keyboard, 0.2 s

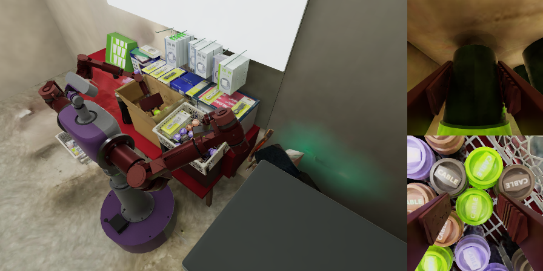R 13 1031 880, -2 92 40, 98 -7 20, 49. L -333 1096 1122, 39 77 -51, 80 0 60, 43. Camera 1137, 0 76 65, 100 0 0

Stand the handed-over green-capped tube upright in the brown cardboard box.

R> x1 L> s1 x12
